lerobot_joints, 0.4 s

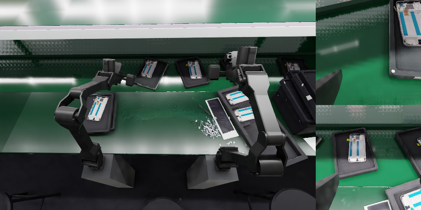R joints 0 71 74 -43 1 0, 359 -304 276, 77 -1 -64, -1 -100 1, 86. L joints -9 104 65 -2 4 6, 484 217 96, 73 -19 -66, -27 -96 -3, 86. Camera -154 -19 838, 51 3 -86, 1 -100 -3
{"right_j1.pos": 0.3, "right_j2.pos": 70.7, "right_j3.pos": 73.9, "right_j4.pos": -42.7, "right_j5.pos": 0.8, "right_j6.pos": 0.2, "right_grip.pos": 100, "left_j1.pos": -8.7, "left_j2.pos": 104.0, "left_j3.pos": 64.7, "left_j4.pos": -1.7, "left_j5.pos": 4.0, "left_j6.pos": 6.0, "left_grip.pos": 100}

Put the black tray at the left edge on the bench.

{"right_j1.pos": 0.3, "right_j2.pos": 70.7, "right_j3.pos": 73.9, "right_j4.pos": -42.7, "right_j5.pos": 0.8, "right_j6.pos": 0.2, "right_grip.pos": 100, "left_j1.pos": -11.4, "left_j2.pos": 113.3, "left_j3.pos": 62.3, "left_j4.pos": 9.9, "left_j5.pos": 4.7, "left_j6.pos": 7.9, "left_grip.pos": 100}
